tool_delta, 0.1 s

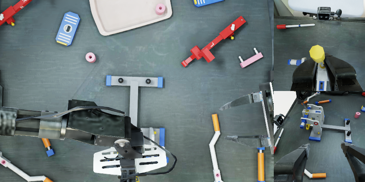R 215 686 -49, -91 39 -15, -16 1 99, 58. L 6 719 -170, 9 82 -56, -99 5 -9, 3. Camera 871, 2 100 3, 100 -2 0

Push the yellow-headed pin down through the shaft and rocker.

R500500500500500500501 L495500491501504500499
